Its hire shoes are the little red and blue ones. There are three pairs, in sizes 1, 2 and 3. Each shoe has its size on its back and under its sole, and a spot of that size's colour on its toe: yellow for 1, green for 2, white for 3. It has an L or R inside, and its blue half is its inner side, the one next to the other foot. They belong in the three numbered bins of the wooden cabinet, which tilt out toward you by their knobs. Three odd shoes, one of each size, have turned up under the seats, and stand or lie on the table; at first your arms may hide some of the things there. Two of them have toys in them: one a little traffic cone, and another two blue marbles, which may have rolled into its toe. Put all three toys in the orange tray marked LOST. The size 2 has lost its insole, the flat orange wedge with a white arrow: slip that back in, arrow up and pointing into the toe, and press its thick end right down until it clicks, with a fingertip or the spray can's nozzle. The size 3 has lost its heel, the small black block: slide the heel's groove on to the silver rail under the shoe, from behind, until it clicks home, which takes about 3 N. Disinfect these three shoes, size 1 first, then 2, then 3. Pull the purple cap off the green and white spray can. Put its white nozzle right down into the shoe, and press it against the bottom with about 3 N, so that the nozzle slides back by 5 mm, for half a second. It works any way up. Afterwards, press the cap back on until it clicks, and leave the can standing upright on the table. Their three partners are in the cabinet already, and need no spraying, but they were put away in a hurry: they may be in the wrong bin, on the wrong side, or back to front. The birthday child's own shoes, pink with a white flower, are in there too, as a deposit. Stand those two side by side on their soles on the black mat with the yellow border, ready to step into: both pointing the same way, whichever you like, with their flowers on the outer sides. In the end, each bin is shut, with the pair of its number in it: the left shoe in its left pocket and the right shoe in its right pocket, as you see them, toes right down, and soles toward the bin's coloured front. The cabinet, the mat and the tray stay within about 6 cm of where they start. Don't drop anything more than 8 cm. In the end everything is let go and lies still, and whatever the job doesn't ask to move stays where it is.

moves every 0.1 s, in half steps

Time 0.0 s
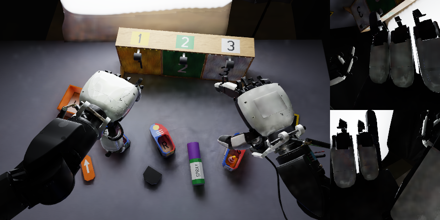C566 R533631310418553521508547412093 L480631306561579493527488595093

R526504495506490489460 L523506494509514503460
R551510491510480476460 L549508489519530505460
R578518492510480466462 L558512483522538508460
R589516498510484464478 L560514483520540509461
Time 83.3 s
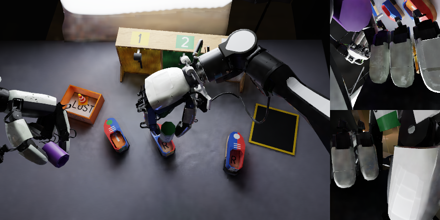C566 R501642303494551414600504495031 L444629287578491438553563557030

R490508502490504488490
R492504501497502494490
R494500499
R496498499
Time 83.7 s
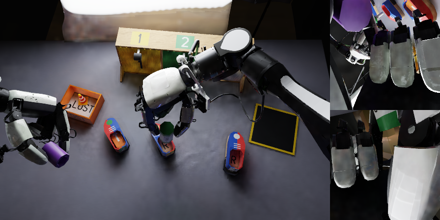C566 R501643303495549413600500494031 L444629287578491438553563557030

R496498501
R496498501
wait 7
R500518500498500498490
R502536500495500497490
R502548500
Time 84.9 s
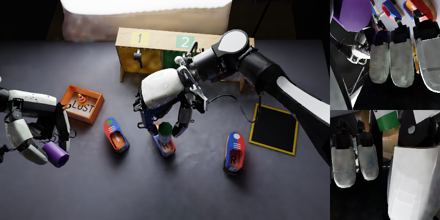C566 R500644303495548412600500494031 L444629287578491438553563557030

R504548497
R502538498
R502528500
R502522502
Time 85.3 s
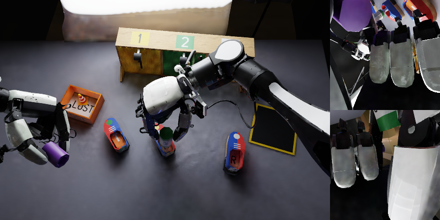C566 R501653303495547412600498494031 L444629287578491438553563557030

R502518502
R502512502
R504512501
R507512505
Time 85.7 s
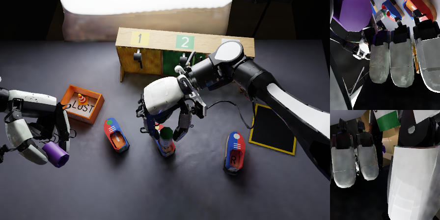C566 R501654304495547412600499494031 L444629287578491438553563557030

R509512504
R507516503
R506520501
R506520501
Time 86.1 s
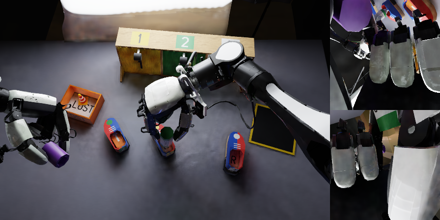C566 R501654304495546411600500494031 L444629287578491438553563557030

R506516501
R506514501
R506514501
R506514501
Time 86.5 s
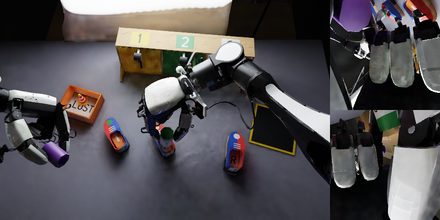C566 R501655304495546411600500494031 L444629287578491438553563557030

R504512501
R504510501
R504508501
R504506501
R504506501
R504506501
R504506501
R504504501
R502504502
R505476503
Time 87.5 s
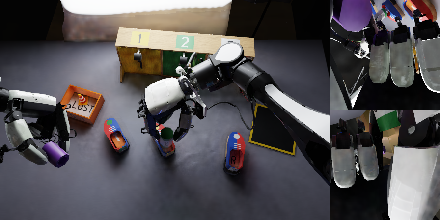C566 R501655304495546411600500494031 L444629287578491438553563557030

R507446505
R498410502500500502490
R490386502497502507490
R453384498497504515490
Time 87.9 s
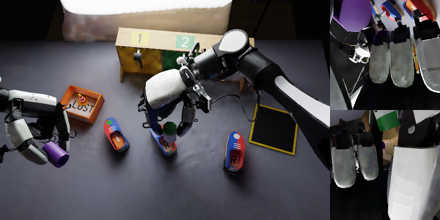C566 R502645305495547412600495492031 L444629287578491438553563557030

R420392494497504517490
R407426493496506513490
R403450489498504511490
R417462489497502509490
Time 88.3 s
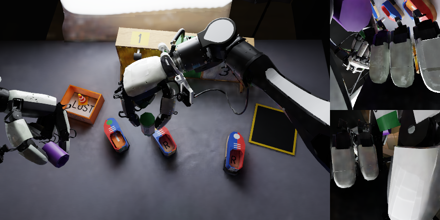C566 R488637306489547413599499487031 L444629287578491438553563557030

R421476488497504507490
R423486490497508507490
R427492491497508505490
R449486487495502505490
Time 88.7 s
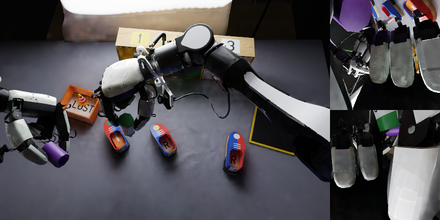C566 R478638306484548414598500481031 L444629287578491438553563557030

R461490487494502503490
R468494490494504503490
R470496491496504503490
R472492491496502503490
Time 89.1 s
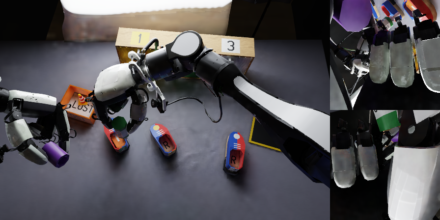C566 R473642306483549415598497479031 L444629287578491438553563557030

R474488489495502505490
R476486490495502505490
R478486490495500505490
R478484490495500505490
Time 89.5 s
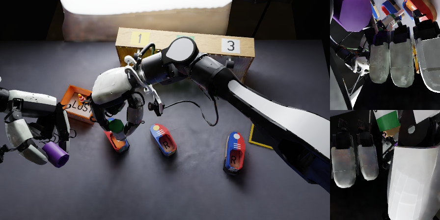C566 R471645305482549415597496477031 L444629287578491438553563557030

R476484490495502505490
R480480491495500505490
R484476493495500505490
R486472492495500505490
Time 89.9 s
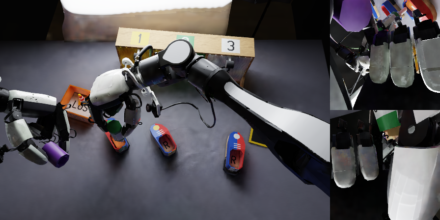C566 R470647305481549415597495476031 L444629287578491438553563557030

R488472492495500507490
R488470492495498507490
R488470490495498507490
R491478496
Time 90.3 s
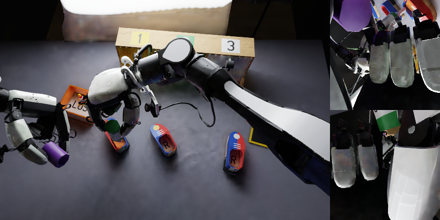C566 R469644305480548414597497476031 L444629287578491438553563557030

R496486499
R498494498
hold
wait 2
R500514498
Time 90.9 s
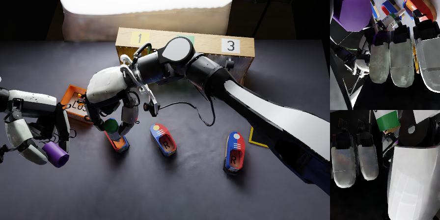C566 R469643305480547414597498476031 L444629287578491438553563557030

R499528496498498500490
R500538498
R502542498
R502528500
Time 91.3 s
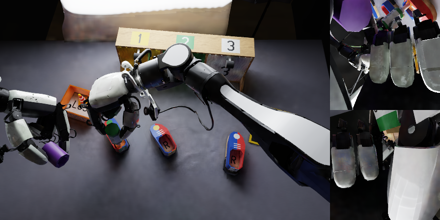C566 R469649304481546413597498477031 L444629287578491438553563557030

R502522500
R500516502
R502514502
R505516503
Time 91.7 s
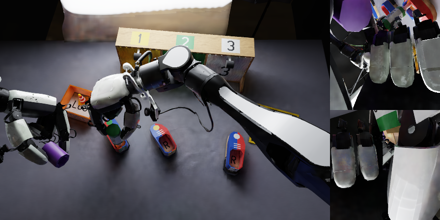C566 R469651305480546413597498477031 L444629287578491438553563557030

R509516504
R507514505
R504516501
R504518501
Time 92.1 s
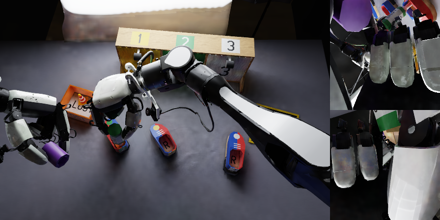C566 R469651305480545413597499477031 L444629287578491438553563557030

R504518499
R504518499
R502516500
R502516500
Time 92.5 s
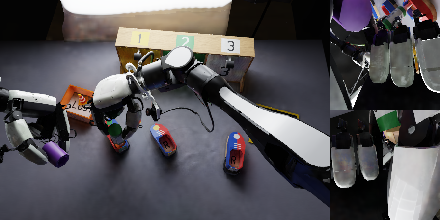C566 R470652305480545413597499477031 L444629287578491438553563557030

R502516500
R504512499
R504508499
R502506500
R504506501
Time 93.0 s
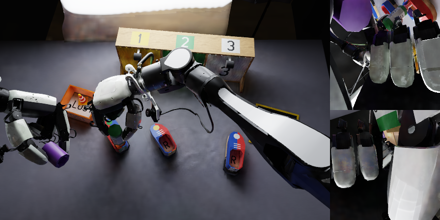C566 R469653305480545413597499477031 L444629287578491438553563557030

R504504501
R502504502
R502504502
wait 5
R496482499
R491464497502502500490
R491436497
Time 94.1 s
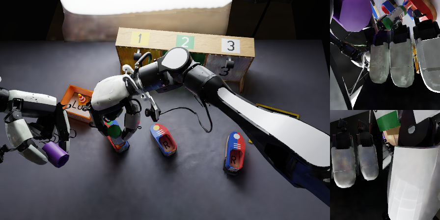C566 R469652305482548414597496477031 L444629287578491438553563557030

R493410497499502506490
R523396494496498513490
R549386491493494518490
R570406491493494516490
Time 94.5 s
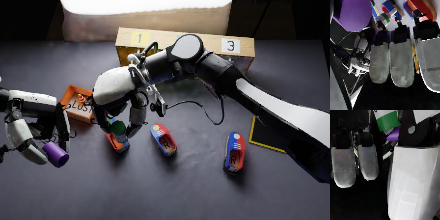C566 R475639303483546413598499481031 L444629287578491438553563557030

R576434494494496511490
R572448493493498507490
R571456489493498507490
R571458489496500509490
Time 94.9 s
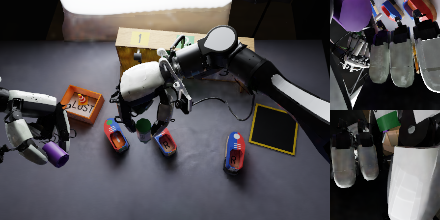C566 R488635301485544412599500483031 L444629287578491438553563557030

R569460489496500509490
R571466489495500507490
R573470487493502507490
R572472485493502507490
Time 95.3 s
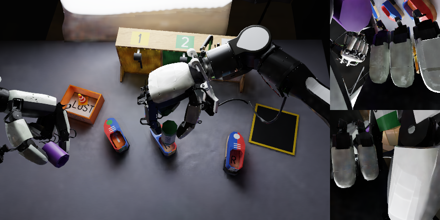C566 R502633300485544411599501484031 L444629287578491438553563557030

R575474486495502507490
R575478486495504507490
R571478487496504509490
R573482487497504507490
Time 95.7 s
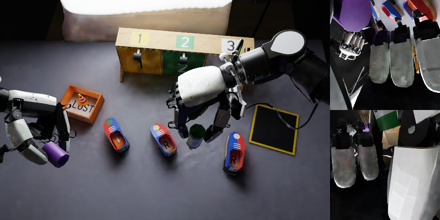C566 R519633297485543411599502484031 L444629287578491438553563557030

R573484487497506507490
R570484485497506507490
R570492485497508505490
R567496488499508504490
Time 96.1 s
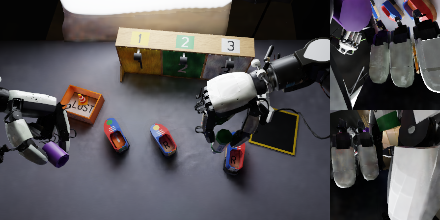C566 R533635295483544412598501481031 L444629287578491438553563557030

R559498489499508504490
R537490491497506505490
R523496492498504502490
R515502493
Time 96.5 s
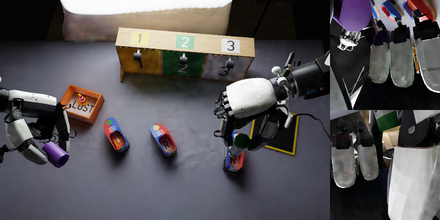C566 R542639294482546413598499479031 L444629287578491438553563557030

R511502494499504504490
R509500496498504502490
R504496497
R500492498499504504490
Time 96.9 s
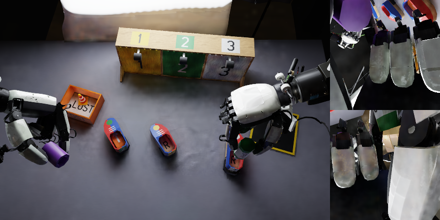C566 R546642293483547413598497479031 L444629287578491438553563557030

R498490498499504504490
R500492500499504506490
R498492498499504506490
R498490498499504504490
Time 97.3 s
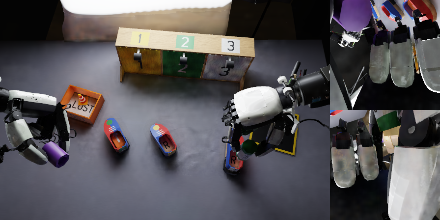C566 R548644293482548414597496478031 L444629287578491438553563557030

R494486501499502506490
R488482500497502509490
R486480501497502507490
R486480501497502507490
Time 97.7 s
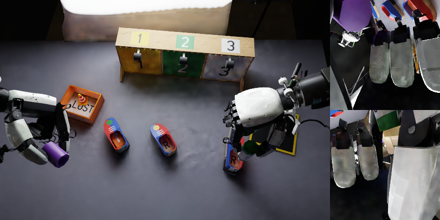C566 R548645292483548414597495478031 L444629287578491438553563557030

R484480501497502509490
R484480501497502509490
R490486502
R494490501
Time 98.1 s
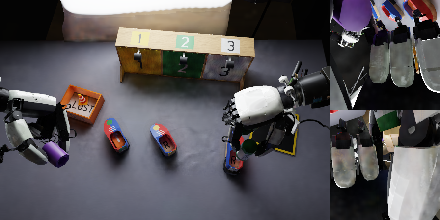C566 R547643292481547414597497477031 L444629287578491438553563557030

R496494501
hold
hold
hold
R498516500
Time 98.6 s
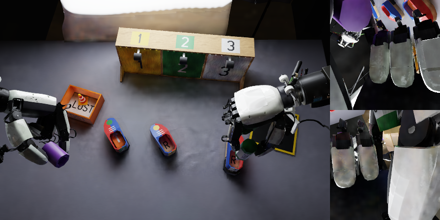C566 R547643293480547414597498477031 L444629287578491438553563557030

R496532501502500502490
R500546500
R502546498
R500540500
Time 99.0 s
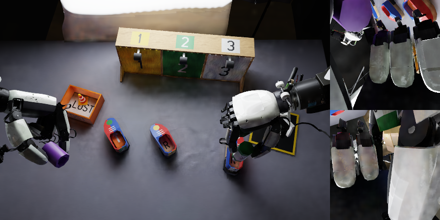C566 R547649293480548414597500477031 L444629287578491438553563557030

R502530500
R502524500
R504520499
R502514500
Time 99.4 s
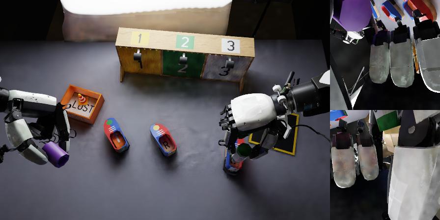C566 R547653293480547414597499476031 L444629287578491438553563557030

R504512501
R507512505
R509512504
R504516501
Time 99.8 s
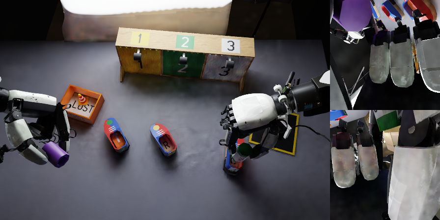C566 R547654293479546414597500476031 L444629287578491438553563557030

R504520501
R504518501
R504514501
R504512501
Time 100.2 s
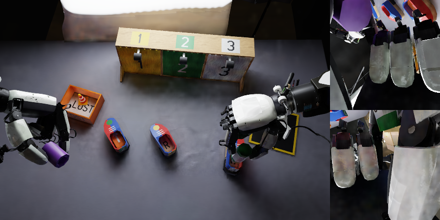C566 R547654293479546414597501476031 L444629287578491438553563557030

R504512501
R504510501
R504508501
R502506502
R504506501
R504506501
R502504502
R502504502
R502504502
R502504502
R502504502
R497486496
